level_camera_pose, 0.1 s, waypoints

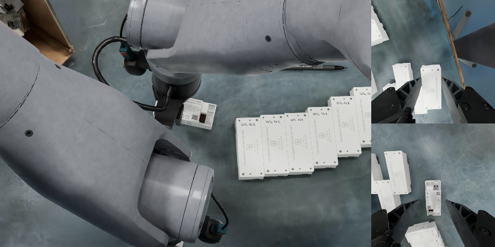R -11 803 292, 1 100 -1, 25 0 97, 53. L -32 801 99, -1 100 0, -25 0 -97, 37. Camera 857, 0 95 30, 100 0 0
R497701323501600499525500597053 L492700275499600500475500403037

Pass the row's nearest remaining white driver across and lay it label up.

R498699323499600500526500597054 L492698275499600501475501403025
